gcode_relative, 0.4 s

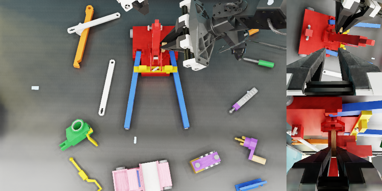R 174 -45 76, -4 72 -70, -100 -5 0, 6. L 223 7 163, -28 -51 -82, -87 -23 43, 18. Camera -149 -10 780, 27 2 -96, 3 -100 -1

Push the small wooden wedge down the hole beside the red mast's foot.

T1 G91 G1 X0.3 Y0.4 Z-1.9 A0.0 B0.0 C0.0 S0.0
T2 G91 G1 X0.0 Y0.0 Z0.0 A0.0 B0.0 C0.0 S18.8
